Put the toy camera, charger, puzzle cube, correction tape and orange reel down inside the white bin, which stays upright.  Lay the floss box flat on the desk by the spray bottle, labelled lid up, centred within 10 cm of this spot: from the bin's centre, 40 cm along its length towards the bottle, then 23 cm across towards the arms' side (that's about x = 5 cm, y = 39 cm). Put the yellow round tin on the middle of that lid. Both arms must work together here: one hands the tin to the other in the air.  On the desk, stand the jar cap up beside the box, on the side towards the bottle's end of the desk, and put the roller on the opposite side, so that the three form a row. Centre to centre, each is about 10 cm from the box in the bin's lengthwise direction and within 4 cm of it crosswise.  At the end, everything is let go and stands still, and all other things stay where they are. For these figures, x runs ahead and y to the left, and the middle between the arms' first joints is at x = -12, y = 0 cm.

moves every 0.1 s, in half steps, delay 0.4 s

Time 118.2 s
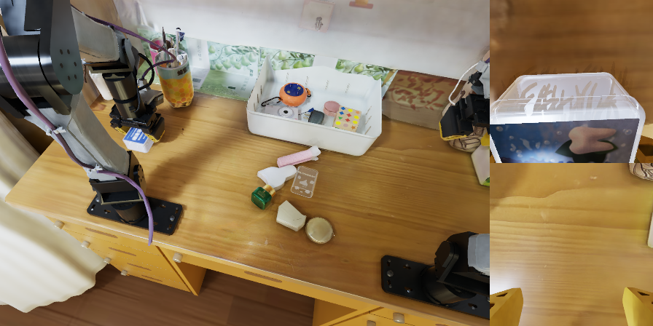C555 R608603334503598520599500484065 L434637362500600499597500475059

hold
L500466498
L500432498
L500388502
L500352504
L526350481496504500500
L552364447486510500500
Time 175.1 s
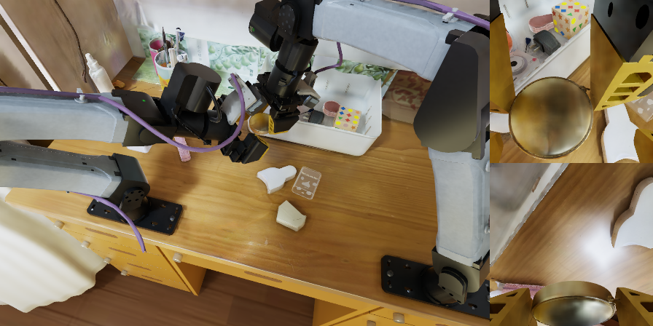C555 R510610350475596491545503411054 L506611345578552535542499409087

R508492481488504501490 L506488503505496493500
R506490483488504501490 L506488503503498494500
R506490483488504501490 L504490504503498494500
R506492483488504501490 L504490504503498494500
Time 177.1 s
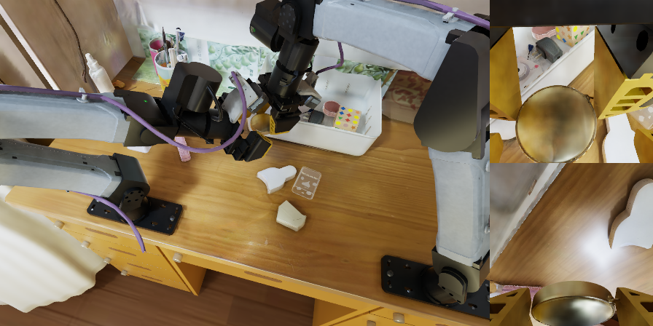C555 R511610349476597490544502410054 L508610346578550537543499410087

R501492490492502503490 L504492504504502496500
R501492490492502503490 L504494502
R499492488492502503490 L502494502
R499492488492502503490 L502496502
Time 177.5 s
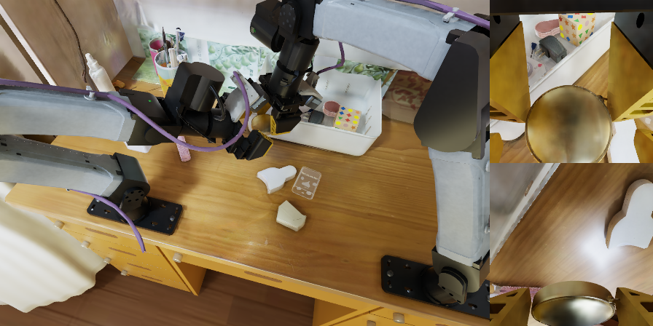C555 R511610349477597489544501410054 L508610348578551538544499410087

R501492488492502503490 L502496502
R499492488492502503490 L502496502
R499492488492502503490 L502496502
R499492488492502503490 L502496502
R499492488492502503490
R499492488492502503490
R499492490492502503490
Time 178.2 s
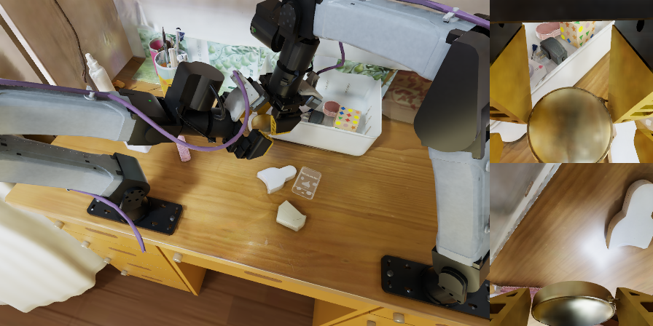C555 R511610349477597489544501410054 L508610348578550538544499410087

R499492492494502503490 L500504498
R500496496 L498506498
R500498496 L498506498
L498506498
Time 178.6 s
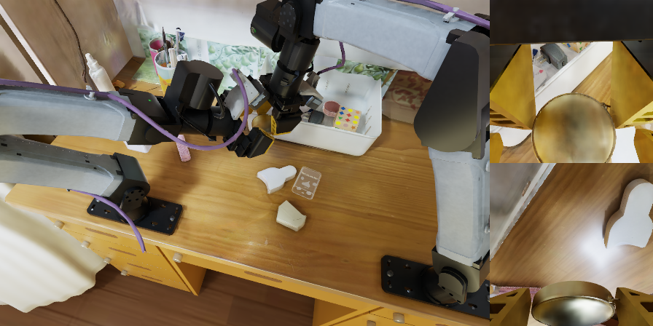C555 R511610348476596488544500410054 L509609348579548538544499410087

L498506498
L498506498
L498506498
L498506498
L498504498
L498504498
hold
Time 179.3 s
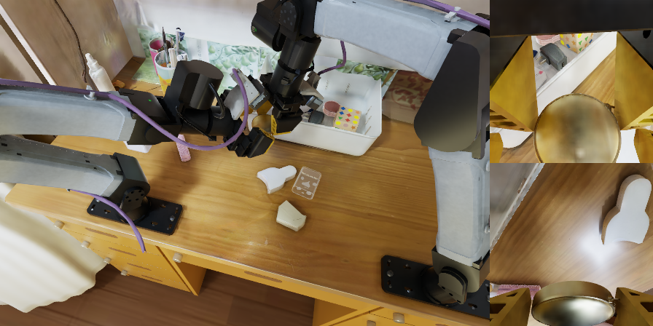C555 R511609348476596487543499410054 L509609348579548538543500410087

hold
L500500496
L501496492
L501494490
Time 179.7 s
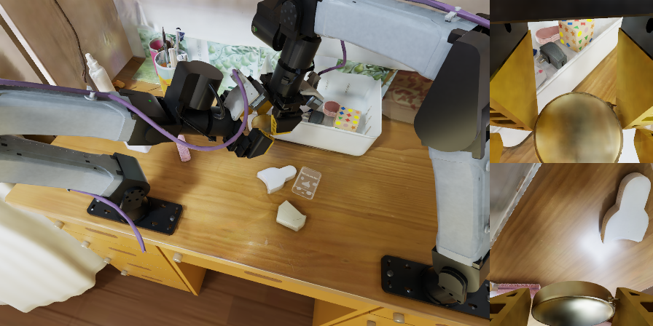C555 R511609348475596486543498410054 L509609348579548538543500410087

L501492490
L499492492
L498494496
L496496498
L496496498
L496496498
L496496498
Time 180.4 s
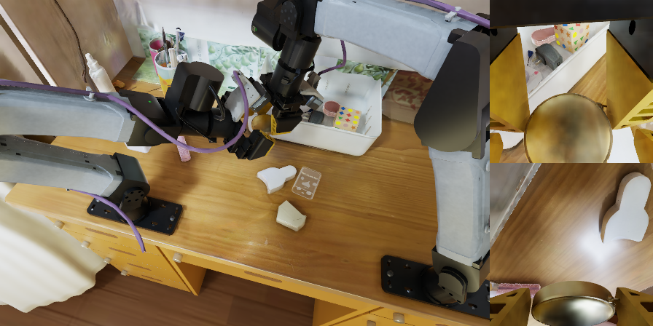C555 R511609348475596486543498410054 L509609347580548537542500409087

L496496498
L496496498
L496496498
L498498498
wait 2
L500496502
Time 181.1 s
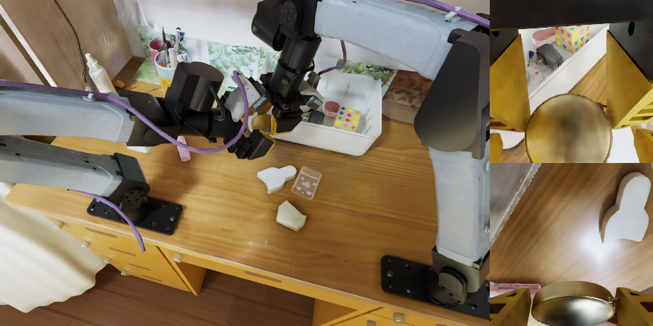C555 R511609348475596486543498410054 L509609347580548537542500409087

L500494502
L502494502
L502492502
L502492502
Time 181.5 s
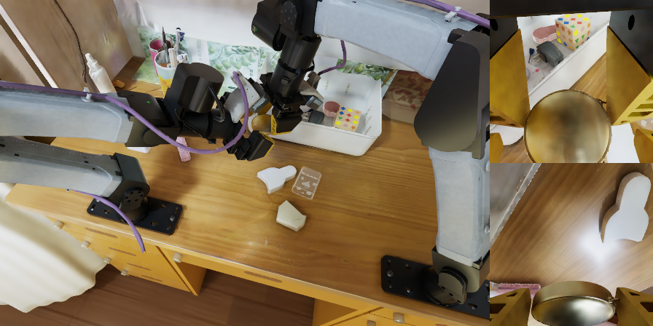C555 R511609348475596486543498410054 L509609347579549538543500410087

L502492502
L502492502
L502492502
L502492502
L502492502
L502492502
L502492502
L502492502
L502492502
L502496502
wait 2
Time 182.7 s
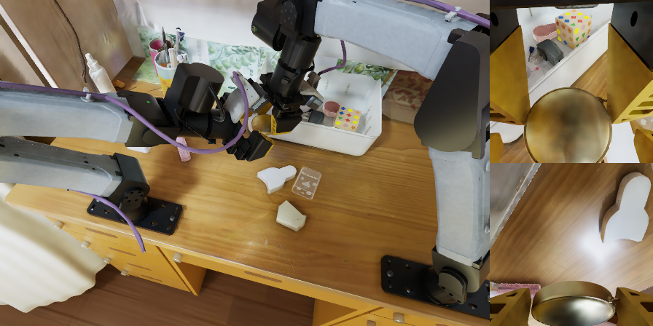C555 R511609348475596486543498410054 L509609347579549538543500410087

hold
L500500500500500500460
L500500500500500500460
L500500500500500500460
